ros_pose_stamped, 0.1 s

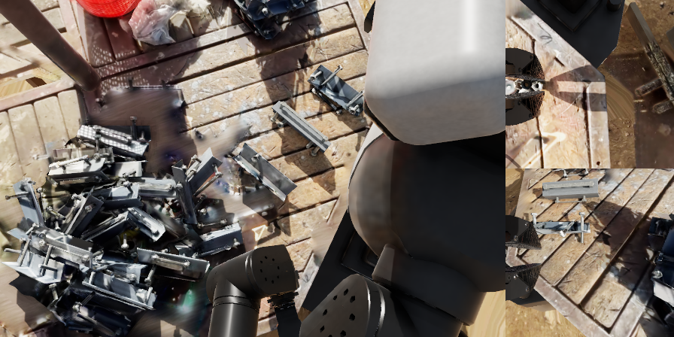R 157 -361 118, 4 50 -86, -18 -85 -50, 18. L 90 253 19, -10 11 -99, 76 65 0, 13. Camera 171 210 1165, 7 -15 -99, -90 -45 0
right_pose: {position: {x: 0.1570, y: -0.3609, z: 0.1181}, orientation: {x: -0.961, y: 0.093, z: 0.005, w: 0.260}}
right_gripper: {position: 0.0178}
left_pose: {position: {x: 0.0897, y: 0.2527, z: 0.0187}, orientation: {x: -0.417, y: -0.906, z: -0.029, w: 0.068}}
left_gripper: {position: 0.0129}

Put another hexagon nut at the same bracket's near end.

right_pose: {position: {x: 0.1570, y: -0.3608, z: 0.1181}, orientation: {x: -0.961, y: 0.093, z: 0.005, w: 0.259}}
right_gripper: {position: 0.0179}
left_pose: {position: {x: 0.0918, y: 0.2375, z: 0.0386}, orientation: {x: -0.404, y: -0.912, z: -0.017, w: 0.065}}
left_gripper: {position: 0.0000}
